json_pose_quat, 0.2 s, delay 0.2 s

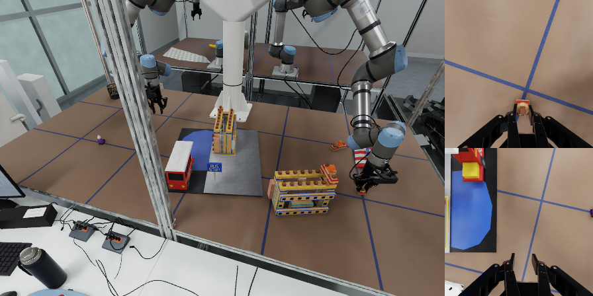R 397 -354 154, 0 0 -100, 19 -98 0, 45. L 566 785 20, 0 0 -100, 28 -96 0, 30. Camera 1442 365 842, -75 -23 -62, -29 96 0
{"right": {"position": [0.397, -0.354, 0.154], "rotation": [0.001, -0.995, -0.097, -0.002], "gripper": 0.045}, "left": {"position": [0.566, 0.785, 0.020], "rotation": [0.001, -0.990, -0.143, -0.002], "gripper": 0.030}}

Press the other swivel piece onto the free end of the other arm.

{"right": {"position": [0.398, -0.354, 0.154]}, "left": {"position": [0.565, 0.785, 0.021], "rotation": [0.001, -0.990, -0.143, 0.003], "gripper": 0.000}}
